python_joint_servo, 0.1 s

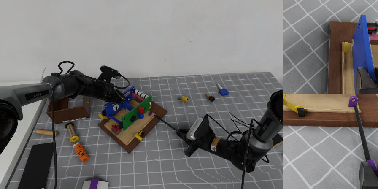R joints 21 121 -22 -25 -67 -4, 303 -97 34, 59 65 -49, 75 -67 1, 12. L joints -11 110 -65 -51 29 66, 426 138 112, 40 -47 -79, -65 -75 11, 9. Camera 11 38 597, 66 2 -75, 0 -100 -3
right.servo_j([0.362, 2.109, -0.380, -0.438, -1.167, -0.071])
right.gripper.move(0.012)
left.servo_j([-0.189, 1.919, -1.139, -0.882, 0.508, 1.146])
left.gripper.move(0.009)

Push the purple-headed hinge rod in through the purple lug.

right.servo_j([0.381, 2.104, -0.412, -0.434, -1.126, -0.044])
right.gripper.move(0.000)
left.gripper.move(0.000)
